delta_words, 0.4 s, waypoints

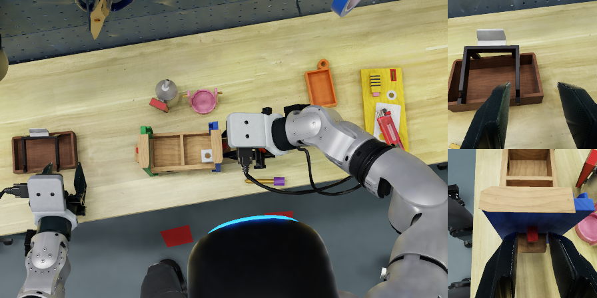R 6 956 167, -76 64 -4, -6 -1 100, 26. L -258 979 132, -2 48 88, 100 2 2, 42. Camera 1029, 0 99 17, 100 0 0

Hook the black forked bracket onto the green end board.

R right 0 open 1 L left 17 down 3 away 4 ccw 1 tipleft 1 close 1
